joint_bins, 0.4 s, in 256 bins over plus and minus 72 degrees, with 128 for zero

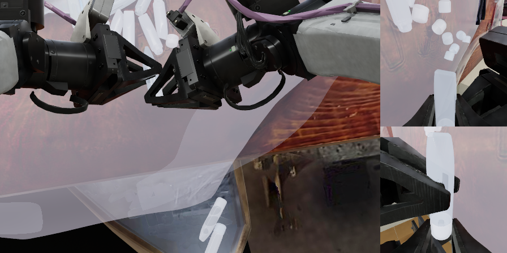R joints 23 105 53 -12 -51 33, 288 33 73, -5 82 -56, 2 -56 -83, 17. L joints -9 108 57 -23 54 -21, 327 41 72, 4 -83 -56, 4 -56 83, 16. Camera 44 36 689, 31 -5 -95, -17 -98 0

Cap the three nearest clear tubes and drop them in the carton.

128 128 128 128 128 128 0 128 127 127 128 128 128 0
